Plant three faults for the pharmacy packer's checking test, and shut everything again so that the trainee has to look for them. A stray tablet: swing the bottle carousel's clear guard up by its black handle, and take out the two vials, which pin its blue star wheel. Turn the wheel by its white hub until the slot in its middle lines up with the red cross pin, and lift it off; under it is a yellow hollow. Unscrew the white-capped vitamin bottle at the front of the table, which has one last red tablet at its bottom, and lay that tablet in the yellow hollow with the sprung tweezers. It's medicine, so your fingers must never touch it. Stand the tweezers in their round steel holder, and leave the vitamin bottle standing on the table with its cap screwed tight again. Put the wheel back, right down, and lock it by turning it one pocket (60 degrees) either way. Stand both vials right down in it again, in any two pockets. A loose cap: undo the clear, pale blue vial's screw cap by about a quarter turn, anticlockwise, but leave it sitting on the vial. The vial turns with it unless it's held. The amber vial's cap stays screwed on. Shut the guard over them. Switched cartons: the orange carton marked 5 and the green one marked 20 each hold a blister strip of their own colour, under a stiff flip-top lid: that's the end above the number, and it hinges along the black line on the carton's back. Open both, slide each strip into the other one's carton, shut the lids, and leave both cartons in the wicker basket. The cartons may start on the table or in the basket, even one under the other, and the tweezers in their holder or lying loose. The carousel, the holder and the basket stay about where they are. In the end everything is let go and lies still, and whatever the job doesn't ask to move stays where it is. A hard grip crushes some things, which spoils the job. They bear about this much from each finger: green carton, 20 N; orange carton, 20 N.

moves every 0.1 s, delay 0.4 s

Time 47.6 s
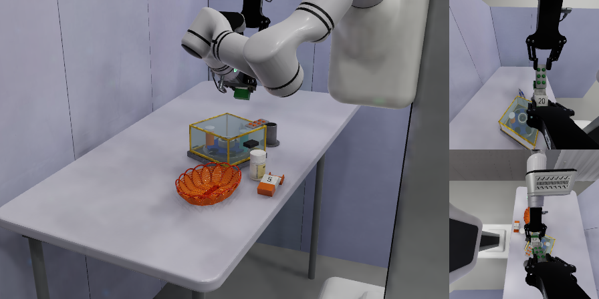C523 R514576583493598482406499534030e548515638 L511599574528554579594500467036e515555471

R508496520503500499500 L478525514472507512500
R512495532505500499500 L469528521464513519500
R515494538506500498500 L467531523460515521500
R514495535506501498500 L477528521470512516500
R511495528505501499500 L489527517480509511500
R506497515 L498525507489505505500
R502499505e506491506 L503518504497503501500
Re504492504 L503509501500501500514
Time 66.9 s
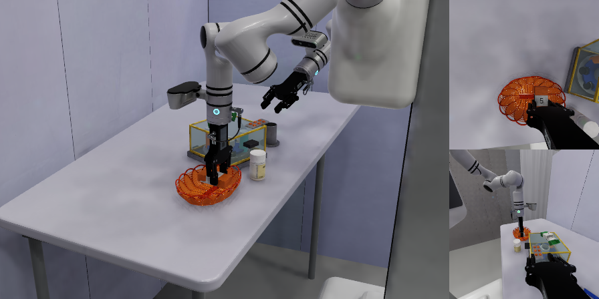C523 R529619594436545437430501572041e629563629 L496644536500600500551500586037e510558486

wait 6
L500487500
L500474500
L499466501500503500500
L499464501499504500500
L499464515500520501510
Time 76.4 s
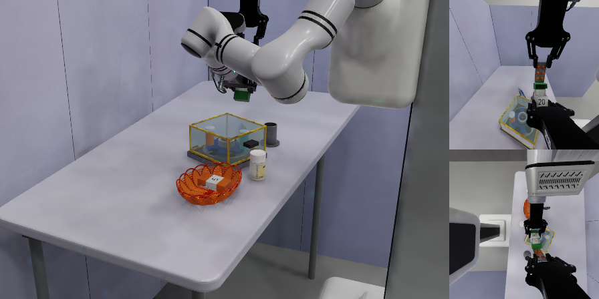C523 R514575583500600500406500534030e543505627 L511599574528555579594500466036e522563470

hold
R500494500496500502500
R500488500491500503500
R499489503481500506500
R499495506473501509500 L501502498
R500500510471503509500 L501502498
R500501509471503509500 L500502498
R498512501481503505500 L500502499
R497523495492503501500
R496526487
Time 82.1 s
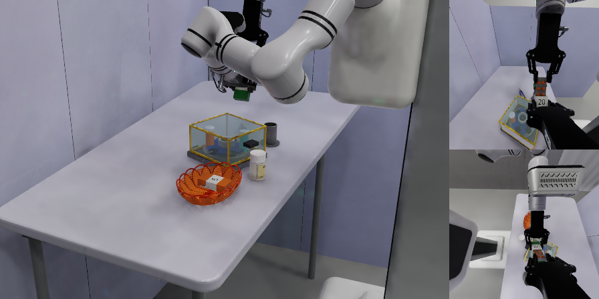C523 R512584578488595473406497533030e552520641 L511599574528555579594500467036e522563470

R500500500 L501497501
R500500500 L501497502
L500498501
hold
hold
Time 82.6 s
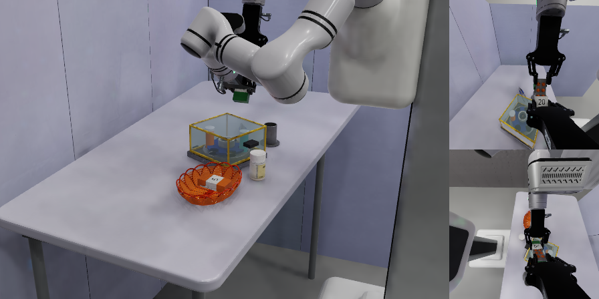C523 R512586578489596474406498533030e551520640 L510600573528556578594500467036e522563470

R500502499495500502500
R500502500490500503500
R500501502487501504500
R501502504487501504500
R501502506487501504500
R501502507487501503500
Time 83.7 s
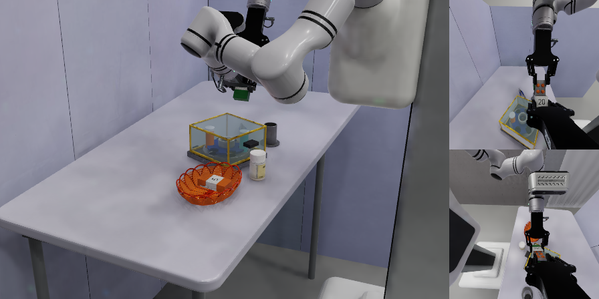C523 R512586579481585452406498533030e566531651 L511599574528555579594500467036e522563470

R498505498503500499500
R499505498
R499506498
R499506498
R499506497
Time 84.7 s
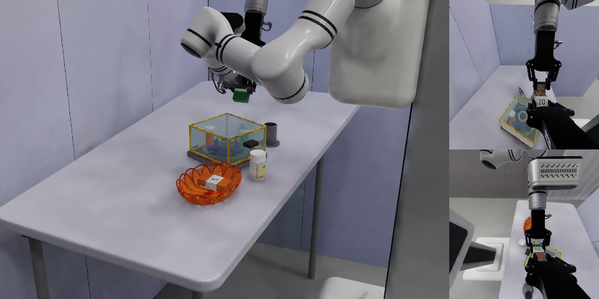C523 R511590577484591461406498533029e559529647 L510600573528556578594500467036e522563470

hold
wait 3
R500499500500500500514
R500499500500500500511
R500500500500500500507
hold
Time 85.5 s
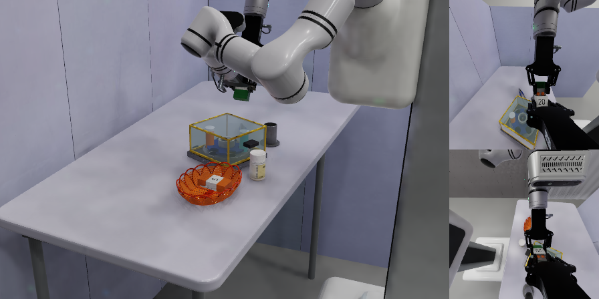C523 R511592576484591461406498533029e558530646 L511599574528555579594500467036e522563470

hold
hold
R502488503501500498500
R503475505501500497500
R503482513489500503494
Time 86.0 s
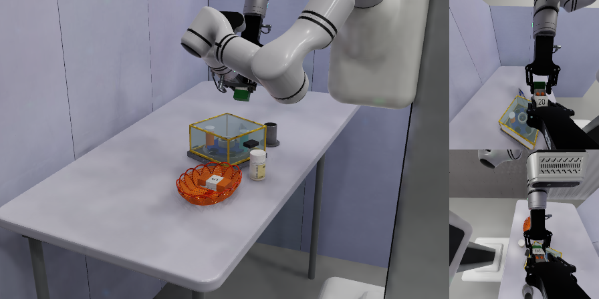C523 R511591576484591461406497533040e559530647 L511599574528555579594500467036e522563470

R507498521477500507494
R511515531471503506487
R510517528468503507487
R508522518469504506489
R506524508471503505494
R503522496477502504500
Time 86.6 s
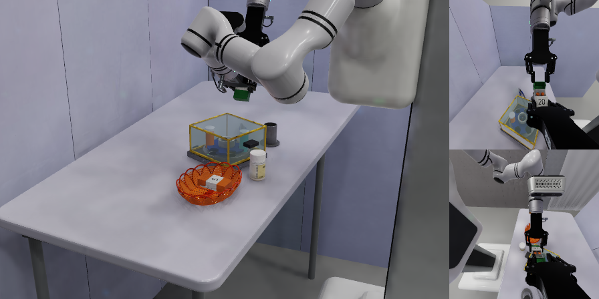C523 R512586581480580444405497530033e571535652 L511599574528555579594500467036e522563470

R500520490482502503500
R497510484489500502500
R496505483495500499500
R496495487
R498492493
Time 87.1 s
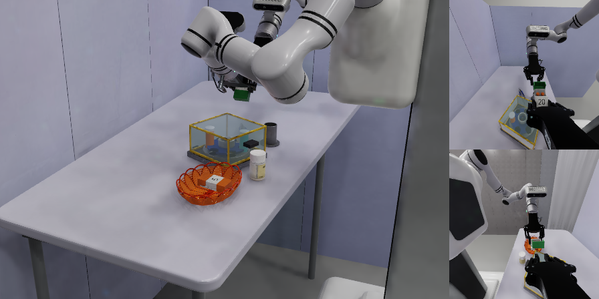C523 R515598587469542415406498533020e591556647 L511599574528555579594500467036e522563470

R500490499501500501500
R500490504
R501491504507500498500
R501490502512500496500
R500489499518499496500
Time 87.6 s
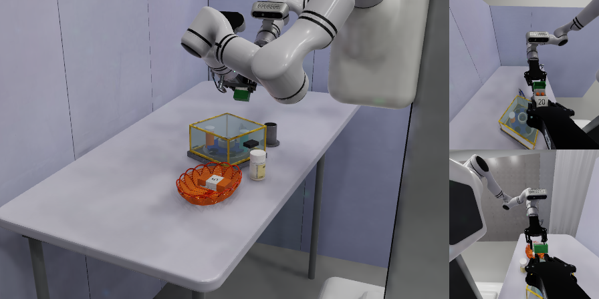C523 R514597583470538413406501533020e590559645 L511599574528555579594500467036e522563470

R499491499521499495500e484476515
R498490497523498496500e472472512
R497491495523498495500
R497492493524498495500
R496494492524497495500
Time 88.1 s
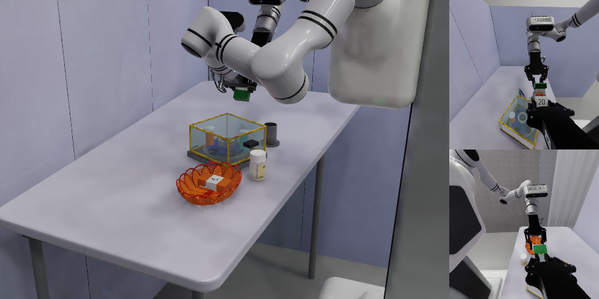C523 R514593584473557422406503535020e588552650 L511599574528555579594500467036e522563470

R496496492522497495500
R496497492520497495500
R497499492511498498500
R497501492504498501500
R500503497
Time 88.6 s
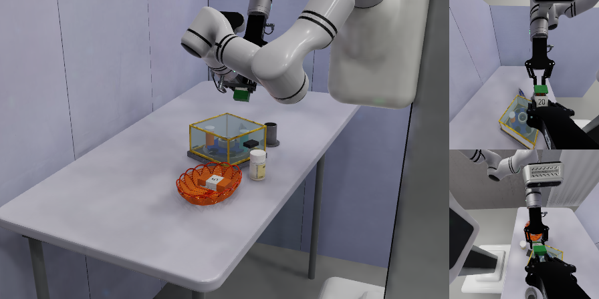C523 R513590581483585451406502535020e569536651 L511599574528555579594500467036e522563470

R500502497 L501498501
R502489503 L501498502
R504477508 L501498502
R502481507
R501494503
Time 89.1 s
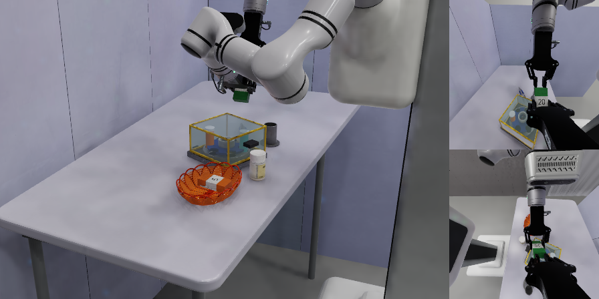C523 R512590579487592463406500533020e558528646 L510600573528555578594500467036e522563470

hold
hold
hold
hold
hold
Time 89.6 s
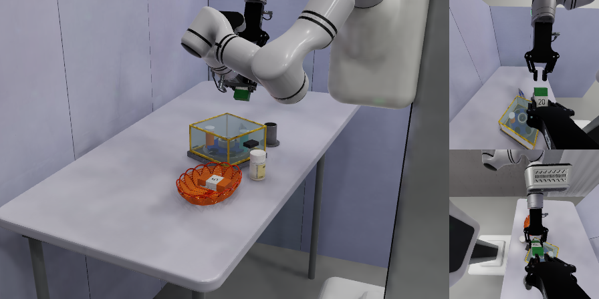C523 R513585581487592463406500533020e559526648 L511599574528555579594500466036e523563469

hold
R500511510502516496522 L494509488493491497500
R499522520504531493522 L489518476486482494500
R498529527505538493515 L482529461479475494500
R498529528505540493500 L479533455475470493500
R499530528506540492500 L477535452473469493500
R499531528506540491500 L478535451473470493500
R499531527506540491500 L478534452473471493500
R499530527506541491500e493520485 L479532454473471492500
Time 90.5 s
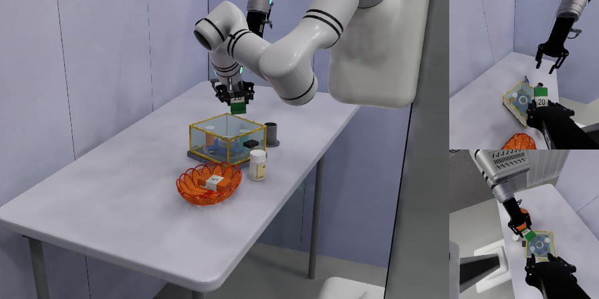C523 R513593589482595475431506572041e560527648 L506607564512570571599485497036e525562464

R500530526503541491500e497523487 L480531455473471492500e480504532
R501531525500541492500 L481530456473471491500e481504537
R501532526497542492500 L486530465478475492500
R500532525494542493500 L488528474483481494500
R500531526493542493500 L495527486491491497500
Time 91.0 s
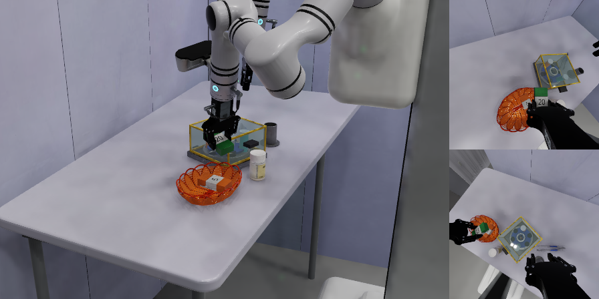C523 R512608604487599497500503600041e559534645 L495625540495595531579485559036e519560467

R501531526493542493500 L498526496497498499500
R501531525493543493500 L501521501
R501532525493543493500 L501515499
R500530524494540494500e503514492 L501507500500500500514
R500528521494538494500e500512491 L501502499500500500506
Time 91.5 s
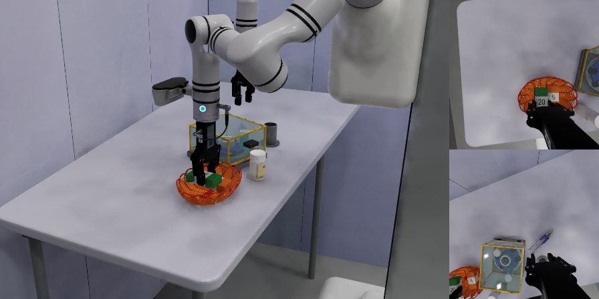C523 R513624618499600494570505571041e562542643 L488639526500600500554500584036e514561480

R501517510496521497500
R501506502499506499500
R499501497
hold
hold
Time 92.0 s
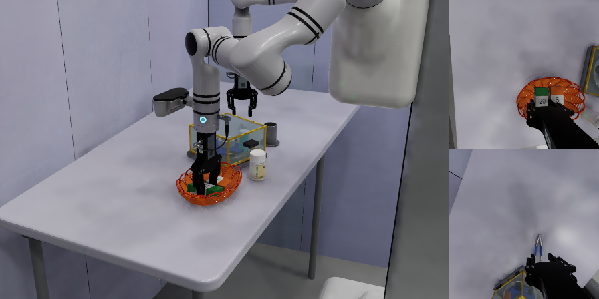C523 R513638630501599483600500509041e563548640 L489644526500600500554500584044e516563481

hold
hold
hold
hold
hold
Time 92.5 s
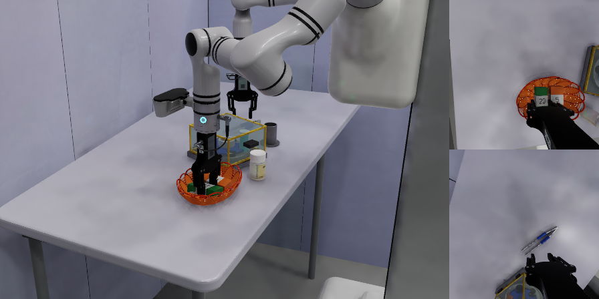C523 R513638630501598483600500507041e563548640 L489644526500600500554499584042e516563481

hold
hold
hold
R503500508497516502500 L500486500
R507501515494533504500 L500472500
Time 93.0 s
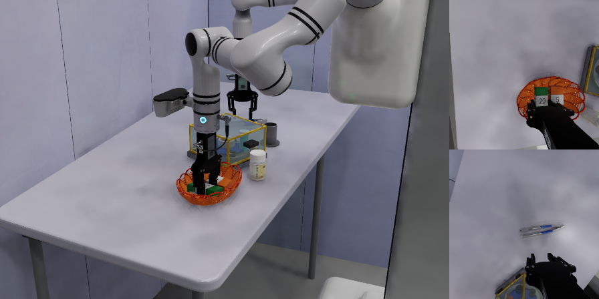C523 R513639630501598483600500507041e564549640 L489644526500600500554500584042e516563481

R514503523494539504500 L500463500498496499500
R515503521494538504500 L503461500497492497500
R513502520494538504500 L509457503493479491494
R514503521494538504500 L514453504490467485494
R513503521494538505500 L518456512489463483490
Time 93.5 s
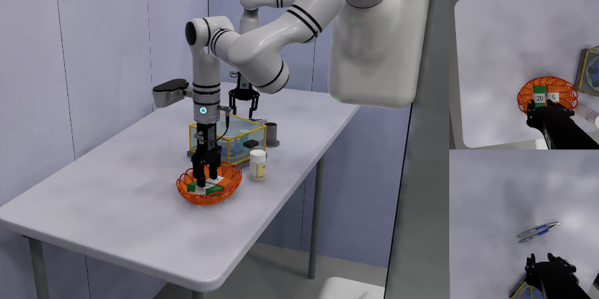C523 R514638633491597479597503476041e572552643 L489637526501600500552500585042e514561481

R514503520494538505500e542522482 L520462515489463482493
R514503518494538504500e537523476 L521469518489463482500
R514504516493539504500 L520473519488461482500e486474522
R508503509496522503500 L519480521489461482500e489476517
R505502502499505501500 L514485523489461483500
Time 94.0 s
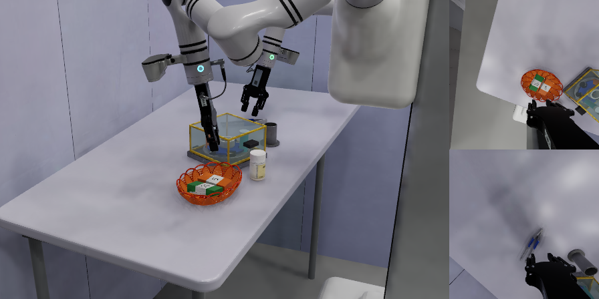C523 R519639643468593482558504418041e595560644 L495616527525596491502509600033e504552494

L514493524489461483500
L514497526489460483500
L513505527489460482500
L512511527489460482500
L510518526489460482500
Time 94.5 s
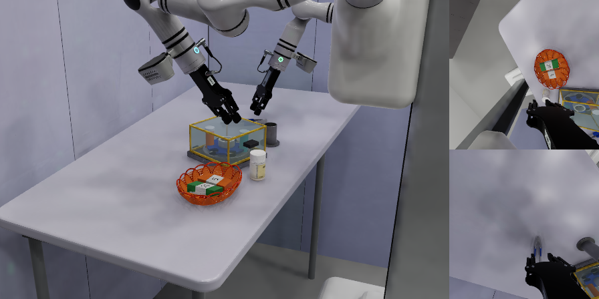C523 R523640648459591491521500402041e606567636 L504606536558582502443538572031e499542504

L509523525490460482500
L507530524489459482500
L505535523489459482500
L503538520490462483500
L502538518491465484500
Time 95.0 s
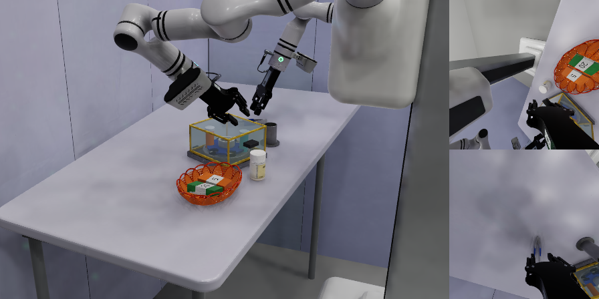C523 R523640648458590491521499402041e606567636 L509610549567565535428569508031e502547502

L502524510495481491500
L503509503499495498500
hold
L502500501
L502500501
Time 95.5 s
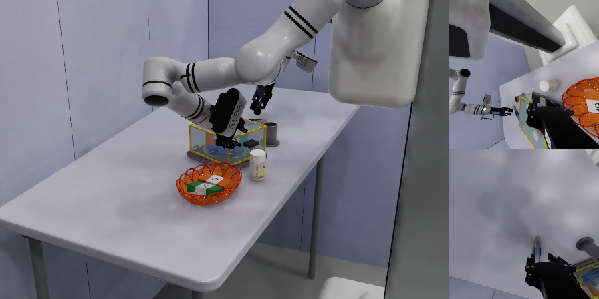C523 R523640648458590491521499402041e606567636 L510627559551558563463581455031e515564493

L502500501
hold
hold
hold
R496506500
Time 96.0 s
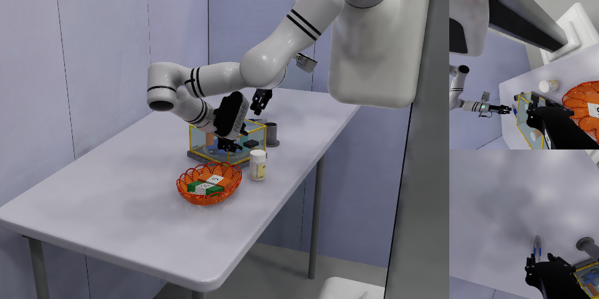C523 R523640648458591491521499402041e606567636 L510628560550558564464581454031e517566493

R493513499501501500500
R491516497
R492515495
R493513497
R493514497
R495509498500500500471
R498503498500500500471
R499501499500500500481
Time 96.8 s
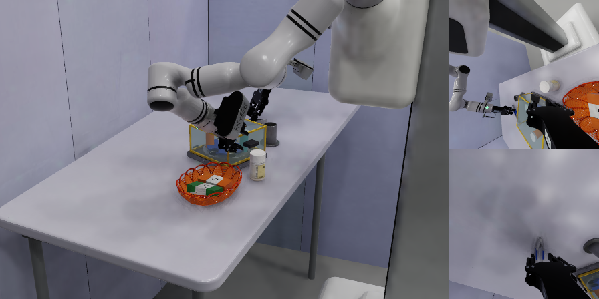C523 R520645648458591492520500402041e603568634 L510628560550558564464582454031e517566493

hold
hold
hold
R500500499500500499506
hold
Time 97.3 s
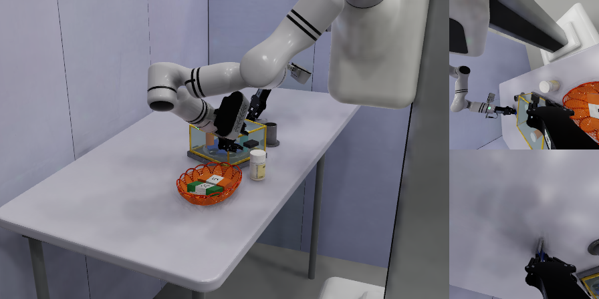C523 R519648648458591492520500402017e602569633 L510628560550558564464582454031e517566493

hold
hold
hold
R500494500 L500491497512513515500
R500488500 L500481493523527530500
R499477500501495500500 L500485492526531534500
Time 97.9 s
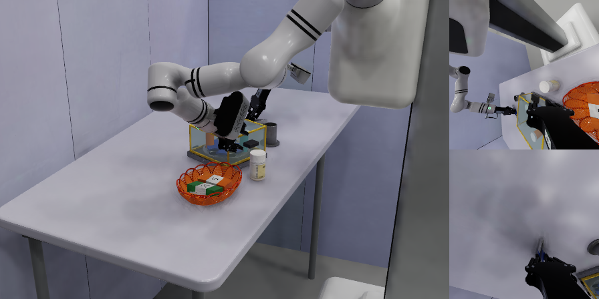C523 R519648647459591492520500402017e601568634 L510628560550558564464582454031e517566492

R501469500502490499500 L499493494527531535500
R501467497506475496500 L499496496527530536500
R503469494509462492500 L498496497527530536500
R502470492510458491500 L498497497527531536500
R502472492510458492500e462474517 L497498498527531536500
R503475490509458492500e463478509 L497499498527531536500
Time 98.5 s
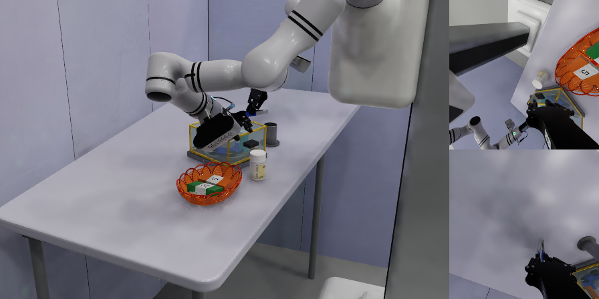C523 R520639646462592489532502405017e600565638 L511622558551557564417553518031e517566490

R504477488509458492500 L498500499527531536500
R503479487509457495500 L497500499527530536500
R504480487509457497500 L497500499527530536500
R505482486508457499500 L497500498527531536500
R505484485508456501500 L498500499527531536500
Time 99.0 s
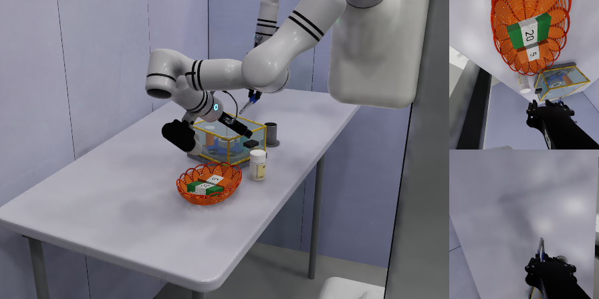C523 R522626642488598486589505455017e584553648 L511621557551558564439472574031e518566487

R505487485507456502500 L497501499527530535500
R505488484506457503500 L498500499527530535500
R506489485505457504500e503500501 L497500499527530536500
R507491484505457505500e506502502 L497500500528531536500
R507494484505458507500 L497501499527531536500
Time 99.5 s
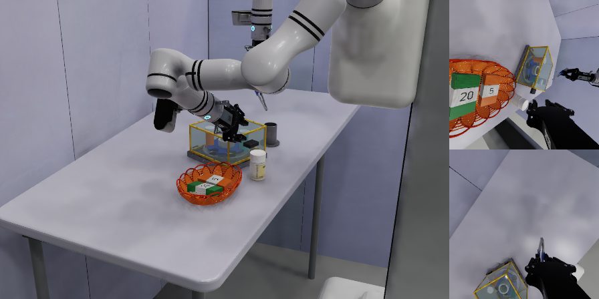C523 R525618634498600496594503534017e576546650 L511621557551557564522419555031e518566486

R507494484504457509500 L497500499527531536500
R506495486502459511500 L497500499527530536500
R506496486501460513500 L497500499527530536500e501501501
R507497486498461516500 L498501500527531536500
R508497487496462518500e566504505 L501503501527531535500
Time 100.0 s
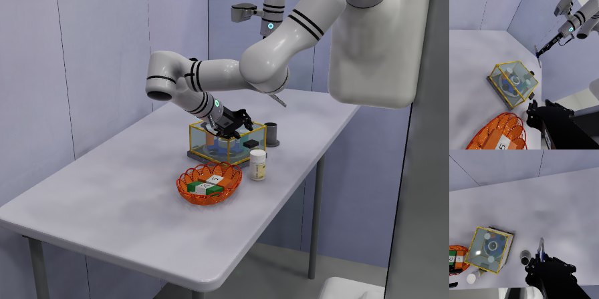C523 R527613624486599501532503595017e582545652 L511621557551557564585454473031e517565485

R508498488492466521500e580504496 L500504502527531536500
R508499486487469523500 L498504502527530536500
R508500490481475524500 L498507503527531536500
R507500491478479522500 L498509504527531535500
R502496494482487518500e520519479 L498505504515517520500
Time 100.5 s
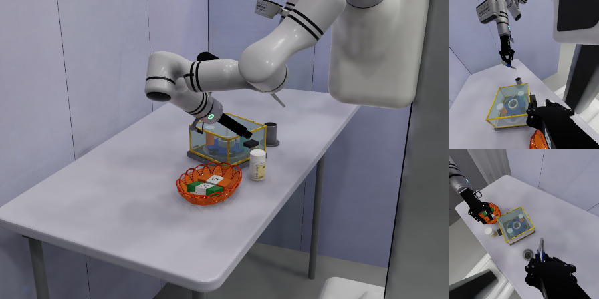C523 R529611617464592482462504592017e602545656 L511622557551557564561529426031e517565486

R499494492477487521500e501529478 L499508505515517520500
R500495492482492514500 L499507503512513516500
R500494489478489516500 L499510504515517520500
R498493491485490513500 L498507504512513516500
R497495494491497505500 L499503502503503504500
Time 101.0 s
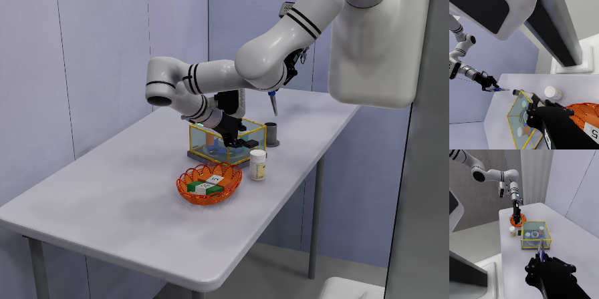C523 R532611612451566444425501566017e623549648 L511625559551558564493577436031e516564487

R496494496498500502500
R499498499
hold
hold
hold
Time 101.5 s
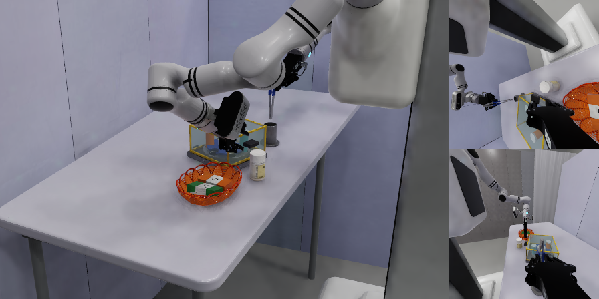C523 R532610609449542425417500556017e616557644 L511628560551558564465582454031e515564489

hold
R500509501 L503505507
R500518501 L506511514
R500526498 L510512515
R500529497 L510511513
R500527497 L509510512
R499522497 L510511511
